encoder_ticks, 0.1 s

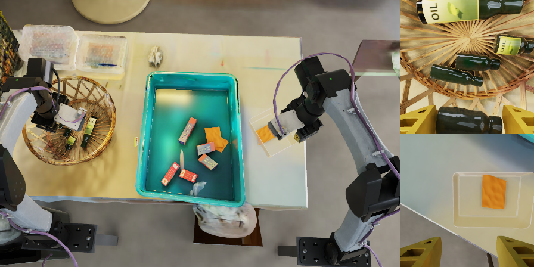R joints 19 112 101 -83 -12 -104, 325 -252 155, -13 18 -97, 85 53 -1, 43. L joints 3 103 77 -60 -4 109, 341 433 96, 6 7 -100, -97 26 -4, 52. Camera -7 -13 1116, 30 2 -95, 6 -100 0
2263,3321,3200,1104,1908,869,43,2086,3225,2926,1363,2007,3284,52

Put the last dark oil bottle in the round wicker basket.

2263,3321,3200,1104,1908,869,42,2095,3244,2875,1424,2026,3303,48
